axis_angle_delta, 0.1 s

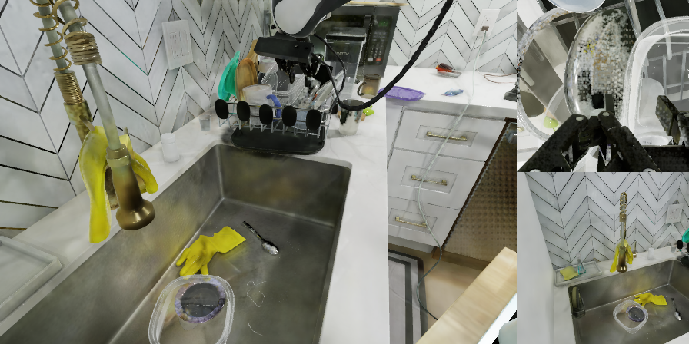R 704 -29 403, 20 -40 -89, 92 40 3, 42. Camera 85 534 618, 70 -47 -54, -56 -83 0

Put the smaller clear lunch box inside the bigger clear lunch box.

position: -0.2 0.2 -0.1; rotation: -0.92 0.39 -0.05 0.1; gripper: 0.2
